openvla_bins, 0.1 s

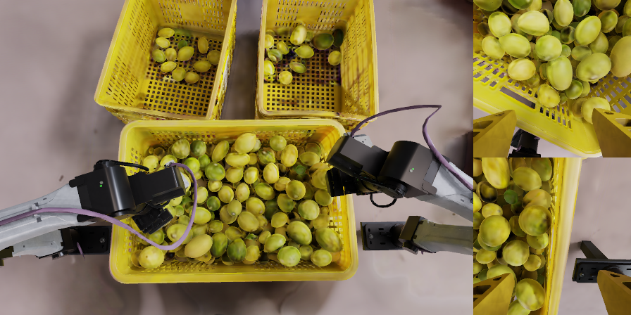R 276 56 704, 5 14 99, 99 -15 -3, 77. L -197 107 682, -2 22 98, 61 78 -16, 69. Camera 1070, 1 -22 -98

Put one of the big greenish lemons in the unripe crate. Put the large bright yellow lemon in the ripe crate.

121 133 131 125 129 127 208 137 134 131 123 129 135 185
